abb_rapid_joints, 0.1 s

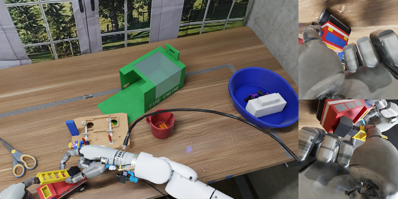R joints -55 -13 -39 -94 -20 8 15, 396 219 100, -26 85 -45, -97 -25 8, 29, tips -57 -143 233, -54 -183 235, -23 -142 136, -2 -144 133, 17 -151 126. L joints 100 50 -16 -104 14 -22 -8, 370 295 42, 5 -54 -84, 96 26 -10, 52, tips -83 133 221, -85 198 222, -45 148 126, -24 150 123, -4 157 116. Camera 39 67 852, 59 -17 -79, -28 -96 0
T_ROB_R: MoveAbsJ [-55.0,-12.5,-38.7,-93.7,-20.1,8.2,14.9], vmax, fine, tool0;
T_ROB_R: g_MoveTo 28.9;
T_ROB_R: Set_thumb [-56.7,-142.7,233.1];
T_ROB_R: Set_index [-54.4,-182.6,235.1];
T_ROB_R: Set_middle [-23.1,-142.5,136.3];
T_ROB_R: Set_ring [-2.1,-144.0,133.0];
T_ROB_R: Set_little [17.2,-150.7,125.6];
T_ROB_L: MoveAbsJ [100.2,49.8,-15.5,-104.4,13.7,-21.8,-7.9], vmax, fine, tool0;
T_ROB_L: g_MoveTo 51.6;
T_ROB_L: Set_thumb [-82.8,133.0,220.9];
T_ROB_L: Set_index [-84.8,198.3,222.1];
T_ROB_L: Set_middle [-45.0,148.2,125.8];
T_ROB_L: Set_ring [-23.9,150.2,123.3];
T_ROB_L: Set_little [-4.4,157.1,116.0];

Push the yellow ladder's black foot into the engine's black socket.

T_ROB_R: MoveAbsJ [-54.7,-13.1,-38.2,-92.2,-19.8,9.3,14.9], vmax, fine, tool0;
T_ROB_R: g_MoveTo 15.0;
T_ROB_R: Set_thumb [-57.1,-142.1,233.3];
T_ROB_R: Set_index [-54.7,-183.5,235.2];
T_ROB_R: Set_middle [-23.1,-142.5,136.2];
T_ROB_L: MoveAbsJ [100.2,49.8,-15.7,-104.4,13.7,-21.6,-7.8], vmax, fine, tool0;
T_ROB_L: g_MoveTo 6.0;
T_ROB_L: Set_thumb [-82.9,132.3,221.0];
T_ROB_L: Set_index [-84.7,198.1,222.1];
T_ROB_L: Set_ring [-23.9,150.3,123.1];
